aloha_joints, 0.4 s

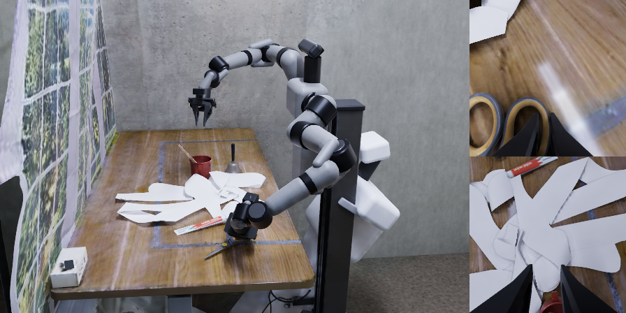R joints -65 79 -53 -132 51 36 -45, 382 -102 270, 14 61 -78, 97 -23 0, 25. L joints 41 95 28 -102 31 -48 -87, 259 332 18, -31 -59 -74, -87 50 -4, 10. Camera 469 1730 803, -11 -93 -34, -99 12 0
[0.708, 1.655, 0.492, -1.781, 0.538, -0.838, -1.521, 0.11, -1.131, 1.370, -0.927, -2.304, 0.897, 0.626, -0.784, 0.28]

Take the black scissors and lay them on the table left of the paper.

[0.723, 1.800, 0.438, -1.751, 0.546, -0.902, -1.373, 0.00, -1.131, 1.370, -0.927, -2.304, 0.897, 0.626, -0.784, 0.28]
